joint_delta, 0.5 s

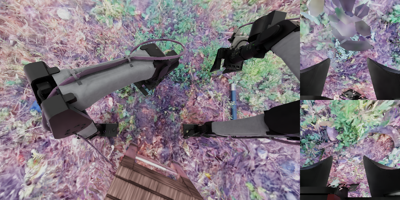R joints -12 100 85 -57 -2 -7, 348 -384 113, 29 -3 -96, -10 -100 0, 73. L joints -53 117 98 -72 -17 -98, 250 8 89, 22 20 -95, 71 -70 2, 87. Camera 75 15 550, 20 -1 -98, 1 -100 1

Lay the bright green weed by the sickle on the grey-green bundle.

R501500500500500500499 L528526392620498536500
